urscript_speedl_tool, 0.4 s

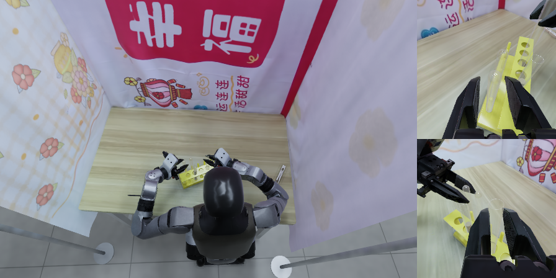R -17 955 452, -84 28 46, 48 2 88, 14. L -115 991 449, 68 43 60, 67 -3 -74, 29. Camera 1137, -1 87 50, 100 1 0

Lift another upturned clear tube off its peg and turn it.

speedl(in_tool([-0.048, 0.000, 0.012, 0.00, 0.00, 0.00]), a=5) # right
rq_move(255) # right
speedl(in_tool([0.000, 0.000, 0.000, 0.00, 0.00, 0.00]), a=5) # left
rq_move(163) # left
